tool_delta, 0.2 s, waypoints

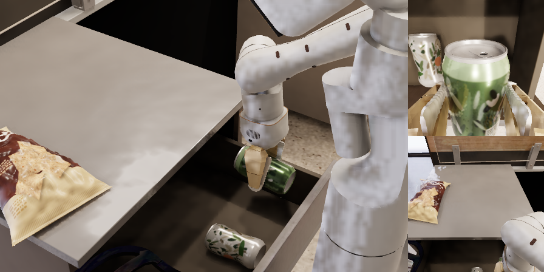R 127 873 953, 8 99 -7, 54 1 84, 69. Camera 777, 0 63 78, 100 0 0

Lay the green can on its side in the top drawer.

R502501525499497500489
